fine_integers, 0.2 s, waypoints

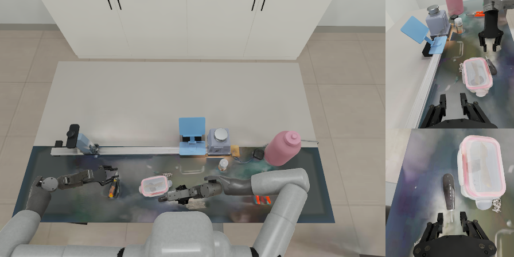R 256 61 58, 2 61 -79, 97 19 17, 30. L 337 333 193, 30 -86 -41, -95 -24 -18, 26. Camera 68 -9 1262, 42 -1 -91, 0 -100 1
25620,6074,5841,-16298,-21031,-7386,3048,33654,33280,19277,16961,-14916,12730,2570

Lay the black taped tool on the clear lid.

25595,6282,5268,-16294,-21006,-7407,2964,33648,33269,19267,16950,-14924,12742,2602
